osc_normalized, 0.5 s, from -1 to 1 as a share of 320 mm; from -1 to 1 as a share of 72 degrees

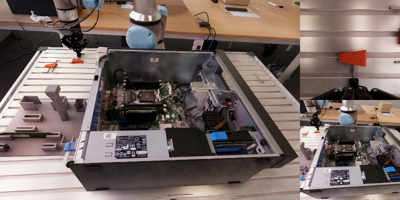R 11 -357 15, -3 0 -100, 0 -100 0, 2. Camera 767 -94 484, -68 10 -73, 7 99 7

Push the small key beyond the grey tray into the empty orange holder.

[0.023, -0.001, 0.000, 0.000, 0.000, 0.000, 1.00]
